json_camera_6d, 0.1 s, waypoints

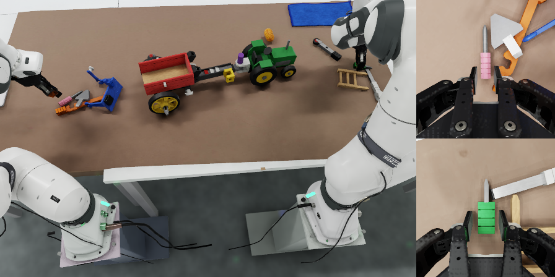R 615 -302 1155, 34 48 81, -21 87 -44, 39. L -545 -167 1014, 17 27 95, 71 64 -31, 26. Camera 914, 0 -44 -90
{"right": {"position": [0.615, -0.302, 1.155], "rotation": [0.918, 0.023, -0.396, -0.210, 0.875, -0.436], "gripper": 0.039}, "left": {"position": [-0.545, -0.167, 1.014], "rotation": [0.687, -0.721, 0.086, 0.707, 0.636, -0.309], "gripper": 0.026}}

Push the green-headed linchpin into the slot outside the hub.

{"right": {"position": [0.613, -0.303, 1.153], "rotation": [0.919, 0.023, -0.394, -0.206, 0.878, -0.432], "gripper": 0.040}, "left": {"position": [-0.546, -0.167, 1.014], "rotation": [0.685, -0.723, 0.089, 0.709, 0.634, -0.309], "gripper": 0.027}}
